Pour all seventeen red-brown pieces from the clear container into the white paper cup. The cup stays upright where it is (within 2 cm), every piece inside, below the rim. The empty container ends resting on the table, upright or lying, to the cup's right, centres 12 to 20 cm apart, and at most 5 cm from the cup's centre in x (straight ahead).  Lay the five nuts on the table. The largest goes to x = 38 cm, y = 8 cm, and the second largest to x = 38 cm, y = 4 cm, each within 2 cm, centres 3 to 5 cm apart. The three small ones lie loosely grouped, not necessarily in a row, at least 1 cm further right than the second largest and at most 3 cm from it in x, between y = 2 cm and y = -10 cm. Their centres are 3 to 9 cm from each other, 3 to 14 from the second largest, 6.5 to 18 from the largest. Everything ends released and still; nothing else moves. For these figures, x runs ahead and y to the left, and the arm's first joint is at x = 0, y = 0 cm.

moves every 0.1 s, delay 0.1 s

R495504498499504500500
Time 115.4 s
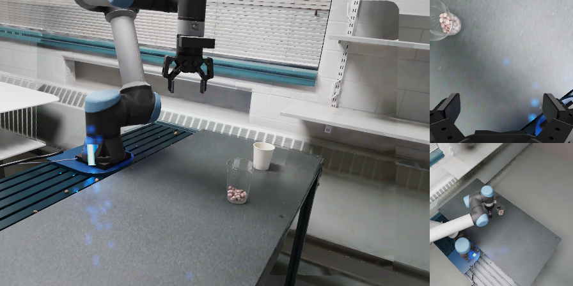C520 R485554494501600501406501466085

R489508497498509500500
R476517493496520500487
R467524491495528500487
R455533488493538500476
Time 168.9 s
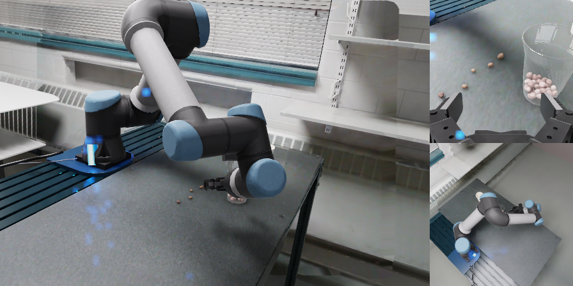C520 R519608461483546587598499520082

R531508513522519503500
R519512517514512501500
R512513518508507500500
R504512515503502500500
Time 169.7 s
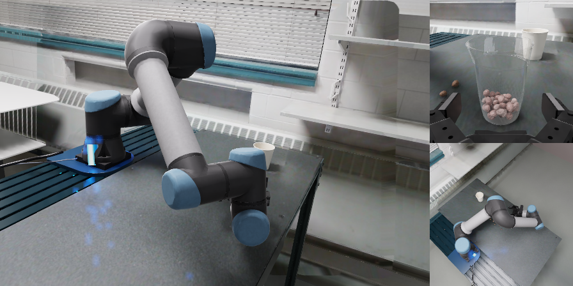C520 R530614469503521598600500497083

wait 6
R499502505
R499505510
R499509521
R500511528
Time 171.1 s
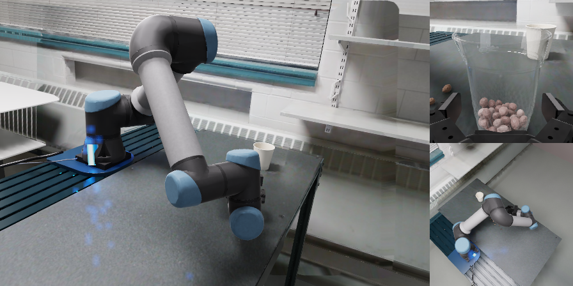C520 R530620483503520598600501497083

R501502514
R501500509
R500499503
hold
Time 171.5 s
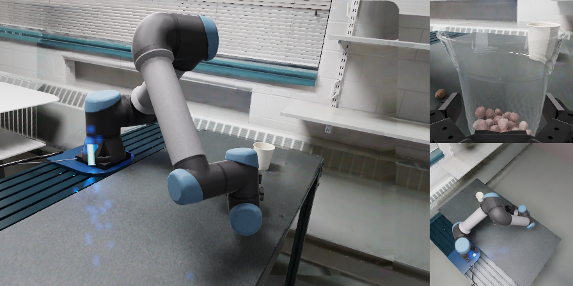C520 R530621489503520598600501497083

hold
R501498499
R501498499
hold
hold
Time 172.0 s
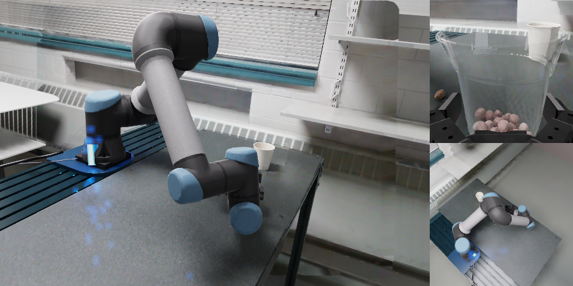C520 R530621489503521598600500497083

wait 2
R500500499500500500460
R500500499500500500460
R500500499500500500460
R500500500500500500460
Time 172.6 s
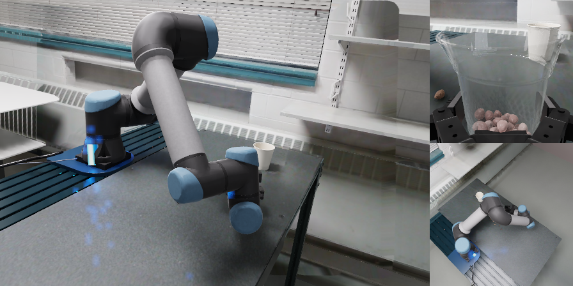C520 R530621489503521598600500497070

R499500500500500500460
R499500500500500500460
R499496500
R500492500
R500485506500500501490
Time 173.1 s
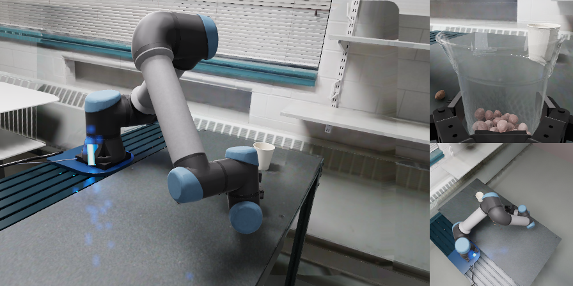C520 R530619489503521598600500497070

R499481513501499503490
R498479530501498508490
R498480543502497512490
R498485558502497518490
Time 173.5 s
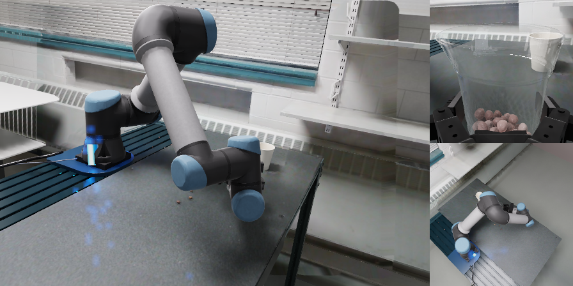C520 R530612497499520598600509499070

R498488565502497522490
R497492569500497527490
R497492567499497529490
R497493563499498531490
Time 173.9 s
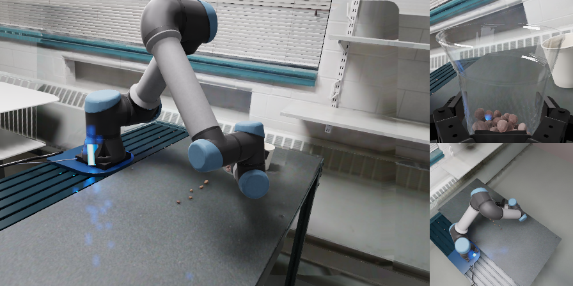C520 R529609518491517598594535503070

R497493561498499531490
R497495556497499532490
R497496552496499531490
R498497543497499528490
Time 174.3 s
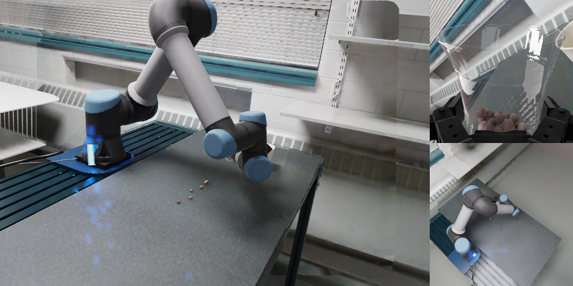C520 R528607539483515597573569502070

R498497537497499524490
R499498525497499517490
R499499518498499512490
R499499509499500505490
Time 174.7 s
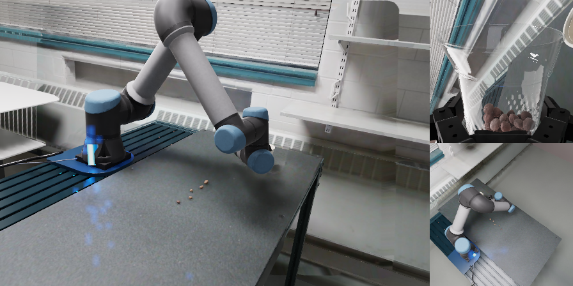C520 R528606552477513596550587500070

R499500505
hold
hold
hold
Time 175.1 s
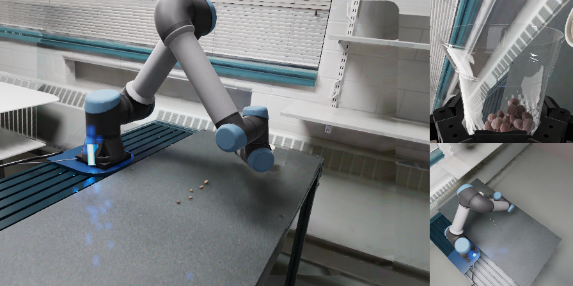C520 R528606553477513596549587499070

R500499501500500502490
R501498501500500504490
R504495501499501510490
R505493501498502513490
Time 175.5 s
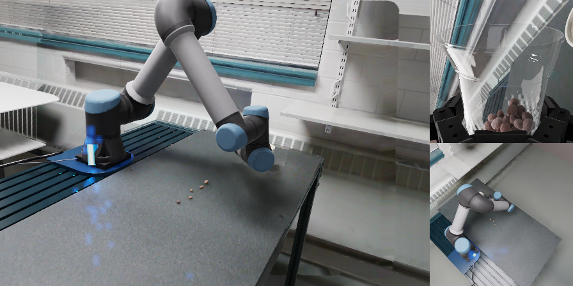C520 R528605553477513597545589499070

R508491501497502517490
R508490501497502517490
R510490501497502517490
R509491501497502516490
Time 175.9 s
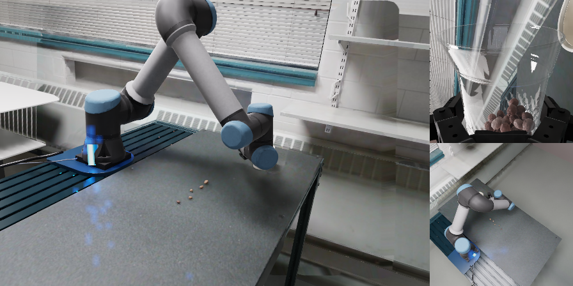C520 R531602553477511597526596495070

R509492501498501513490
R507493501498501511490
R505495501499501509490
R504495501499501508490
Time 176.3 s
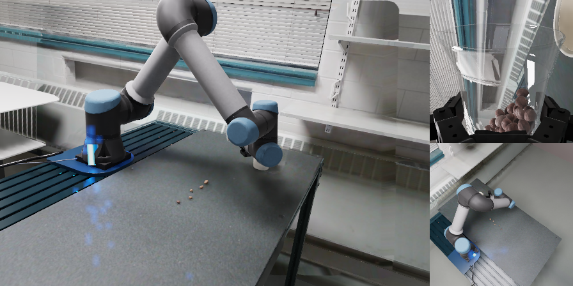C520 R533598554477510597509599492070

R504495501499501507490
R504496501499501507490
R504496501499500507490
R504496501499500507490
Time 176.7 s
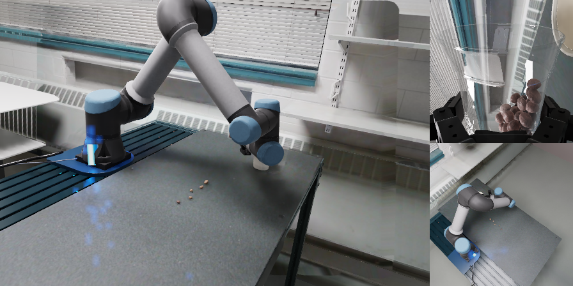C520 R535597554477509597500600491070

R504496501499500506490
R503497501499501506490
R503497500499501506490
R503497500499501506490
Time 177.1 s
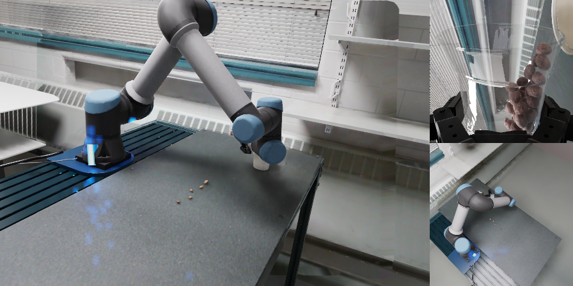C520 R536595554477509597493599490070

R503497500499500506490
R503497501499500506490
R503497501499500506490
R503497501499500506490
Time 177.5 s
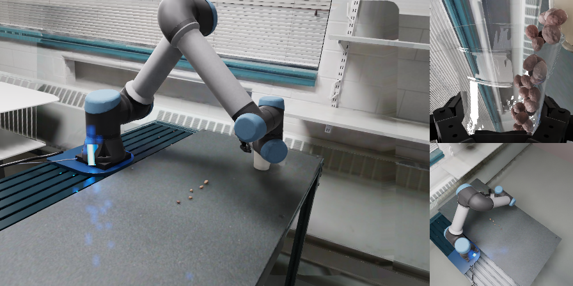C520 R537594554477508597484598488070

R504496501499501507490
R505496501499501509490
R506496501498501510490
R506496501498500510490
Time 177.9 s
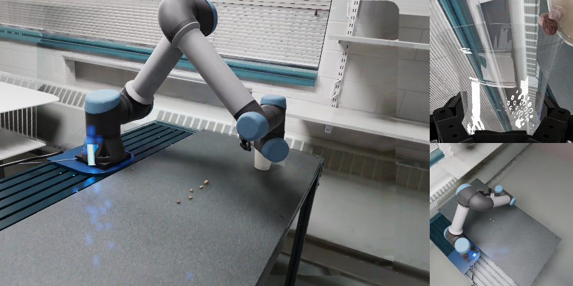C520 R538592555477507597474596487070

R507496501498501511490
R508495501498501512490
R508496501497501513490
R508496501497500512490
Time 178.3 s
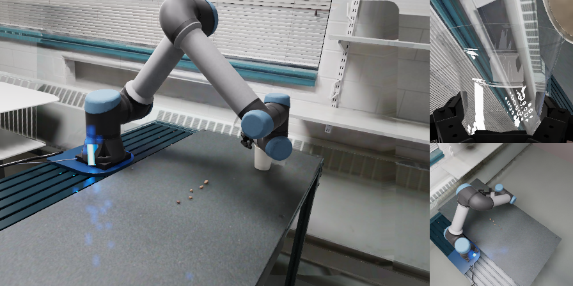C520 R541590555477507597460590484070

R506498501498500509490
R504499501499500506490
hold
hold
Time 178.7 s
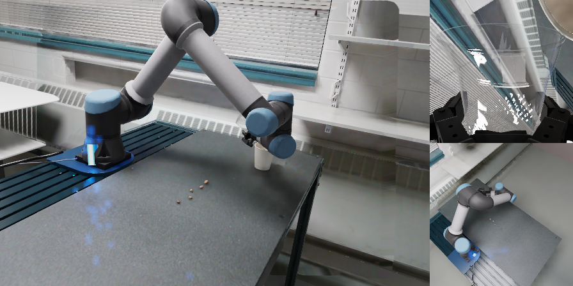C520 R542589555477507597453586483070

hold
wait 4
R500501498501500495490
R500502495502500491490
R499505490503500481490
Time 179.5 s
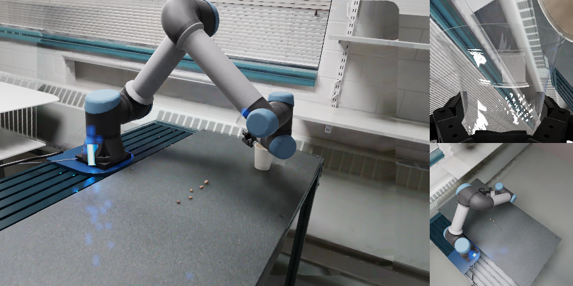C520 R543590555477507597457589483070

R498507486504499474490
R497510481506498464490
R497510478507497459490
R496513476507497456490
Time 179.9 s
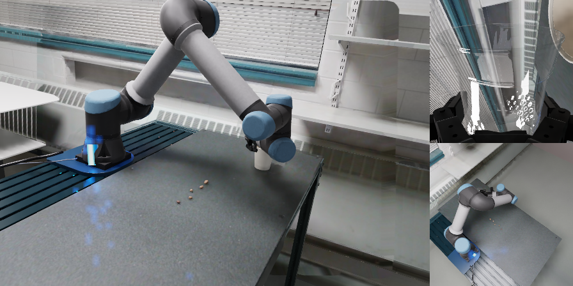C520 R542593549478509597496599489070

R496514476507497456490
R495516476506497456490
R495517475506497456490
R495518475505496457490
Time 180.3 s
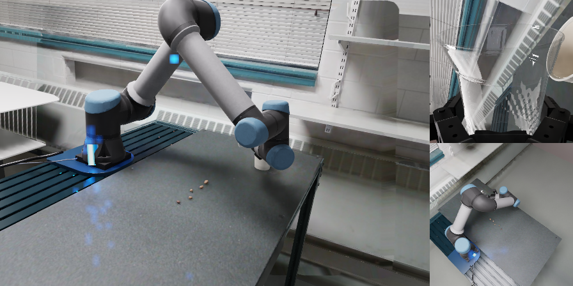C520 R541599540481513597550586498070

R495519474505495457490
R495521474505495457490
R495523473505495456490
R495525473504495458490
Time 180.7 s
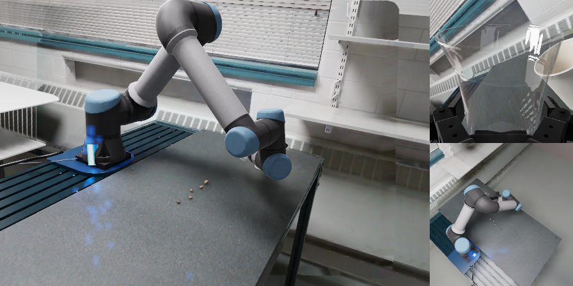C520 R540605532483517597585553505070

R495526474504494460490
R495527479503495469490
R496527484502496476490
R498522490501498487490
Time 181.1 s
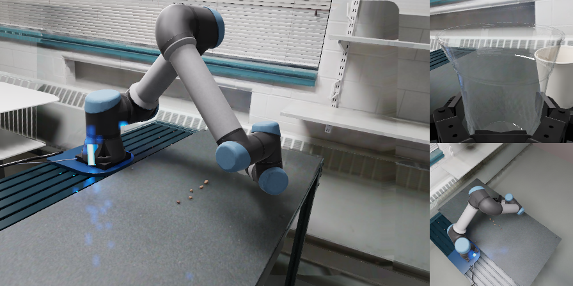C520 R538615524486520597599506514070

R498518495500499493490
R499511498
R498507498
R499502498
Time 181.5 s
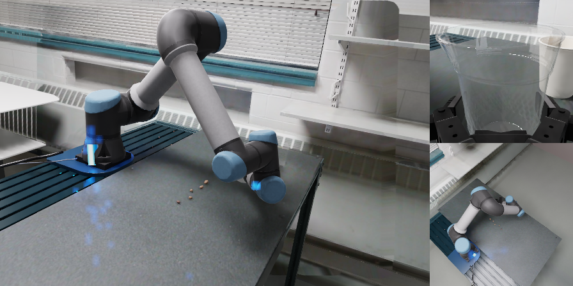C520 R538620523486521597599500514070

R499501499
hold
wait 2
R499500499500500500515
R499500499500500500515
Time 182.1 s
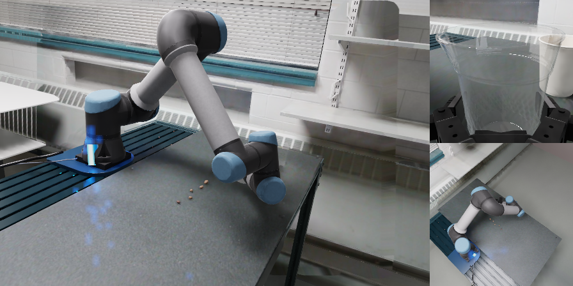C520 R538620522486521597599500514070

R499499496500500500515
R500498493500500500510
R502494483
R504490476
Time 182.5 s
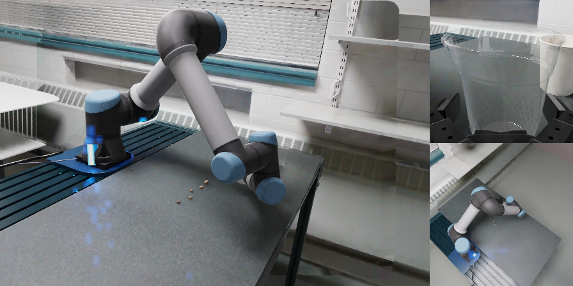C520 R538619520486521597599500514085

R505481466
R506476461
R506465457
R506459457
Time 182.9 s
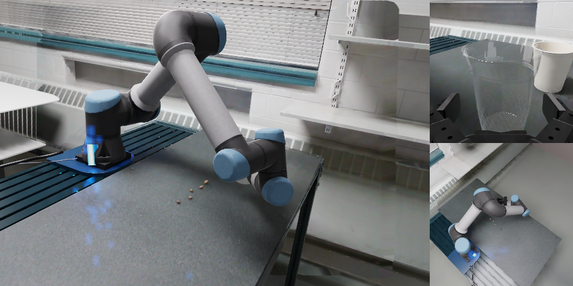C520 R540611507486521597599500514085

R505456463
R505458468
R504468478
R502477484
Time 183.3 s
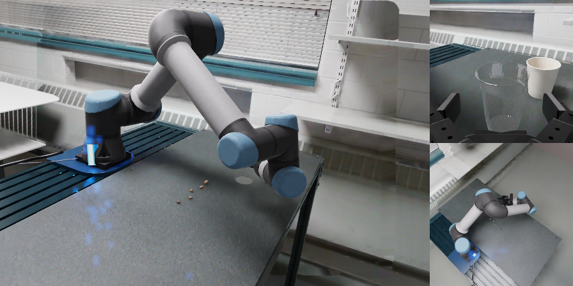C520 R542599496486520597599500514085

R501488493
R500493496
R501496499
R501496499
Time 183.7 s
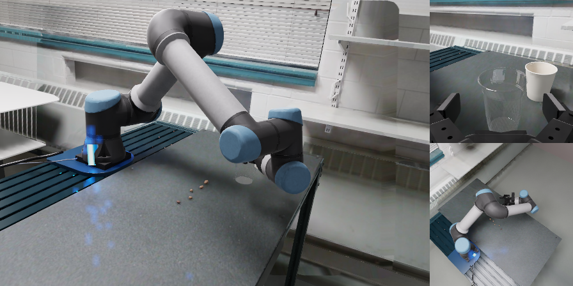C520 R542595493486520597599500514085

R501496500
R500497500
R500498500
hold
hold
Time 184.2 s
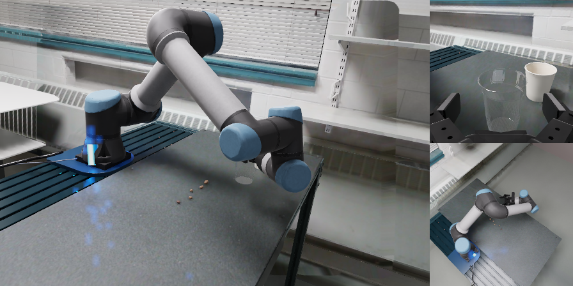C520 R542594493486521597599500514085

hold
hold
hold
hold
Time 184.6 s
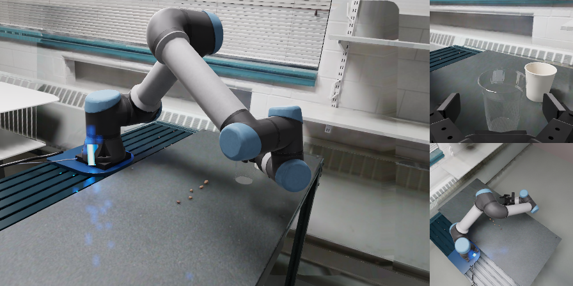C520 R542594493486521597599500514085

hold
hold
hold
hold
